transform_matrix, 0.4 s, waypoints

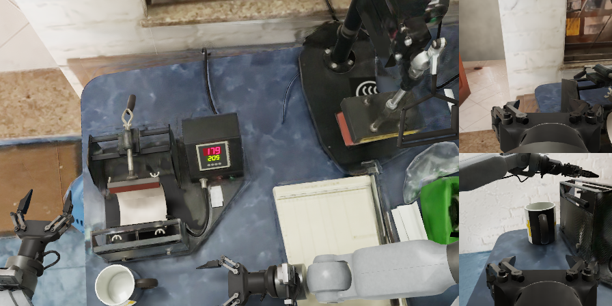R 254 51 68, 16 92 -35, 98 -20 -8, 89. L 528 334 160, 92 -25 -28, -26 -96 1, 89. Camera 166 -3 1172, 34 -8 -94, -22 -97 0
right matrix: 0.140 0.978 0.157 0.254 0.330 -0.196 0.923 0.051 0.934 -0.077 -0.350 0.068; gripper: 0.089
left matrix: 0.275 -0.263 0.925 0.528 -0.069 -0.965 -0.254 0.334 0.959 0.006 -0.284 0.160; gripper: 0.089

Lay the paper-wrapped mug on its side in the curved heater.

right matrix: 0.155 0.976 0.152 0.247 0.314 -0.195 0.929 0.060 0.937 -0.096 -0.336 0.068
